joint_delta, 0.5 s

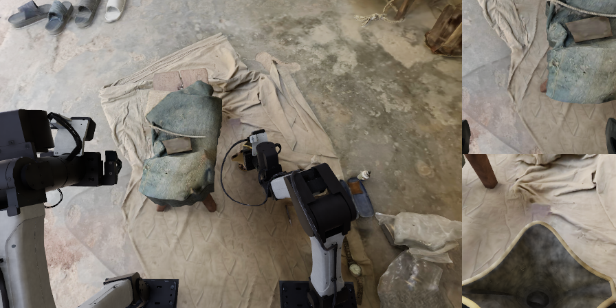R joints 21 126 53 41 2 3, 476 -76 168, 79 27 -54, 31 -95 -3, 53. L joints 13 76 98 -84 6 11, 272 295 491, 47 0 -88, 1 -100 0, 98. Camera 56 -10 1031, 41 1 -91, 1 -100 0

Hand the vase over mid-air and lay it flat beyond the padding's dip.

R488400487432492495479
